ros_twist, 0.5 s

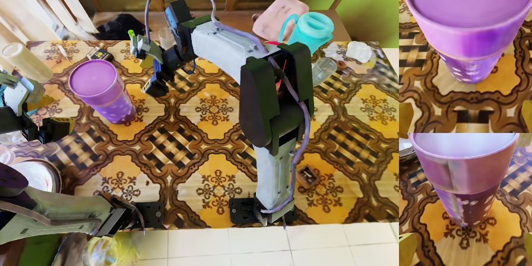R 382 145 161, -13 86 -50, 99 14 -2, 94. L 270 362 165, 57 -49 -65, -67 -74 -2, 94. Camera 30 3 574, 37 -4 -93, -4 -100 2

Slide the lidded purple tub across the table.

right_twist: {linear: {x: 0.002, y: 0.001, z: 0.000}, angular: {x: 0.00, y: 0.00, z: 0.00}}
right_gripper: {position: 0.094}
left_twist: {linear: {x: 0.000, y: 0.000, z: 0.000}, angular: {x: 0.01, y: 0.00, z: 0.00}}
left_gripper: {position: 0.094}
